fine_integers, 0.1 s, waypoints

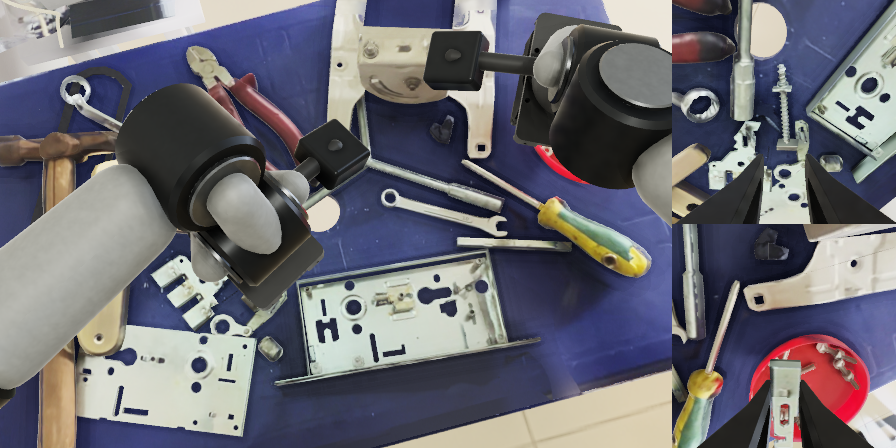R 563 -101 82, 16 2 -99, 97 -16 15, 17. L 424 134 77, 1 0 -100, -68 -73 -1, 26. Camera 292 30 674, 26 7 -96, 5 -100 -6
56293,-10138,8173,23244,19712,2020,1685,42376,13445,7694,-29152,11508,-127,2616

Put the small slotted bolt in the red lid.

57207,-11676,8058,23144,19341,2224,0,42656,13190,7378,-29306,11169,-89,2651
